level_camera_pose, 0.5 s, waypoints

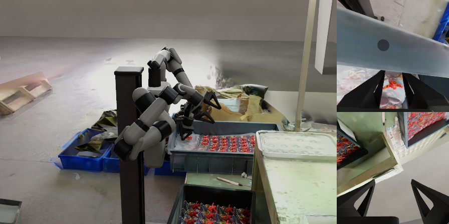R 200 593 1595, 78 62 -7, 38 -39 84, 89. L 80 912 2088, -27 95 16, -15 -20 97, 41. Base. Camera 963, 0 34 94, 100 0 0
R550648649578562493538461584089 L520728772473595516485480597041 B500500500

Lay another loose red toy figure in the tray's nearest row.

L520728772473595516486480597028
